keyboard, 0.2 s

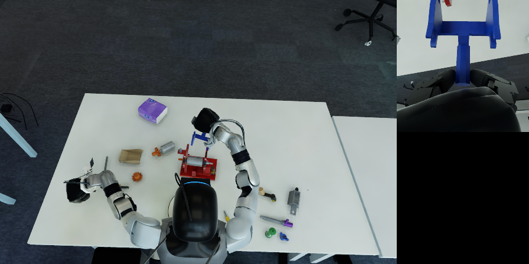R 59 814 598, 18 79 59, -95 -3 32, 18, tips -14 72 128, -14 99 126, -50 43 60. L -454 1006 385, -2 95 31, -100 1 -9, 44, tips 9 56 126, 11 109 133, 45 40 55. Camera 1053, 2 83 56, 100 -3 0

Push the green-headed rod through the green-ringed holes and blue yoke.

R> a10 f5 s1 k1 q3 l2 x18 L> x2
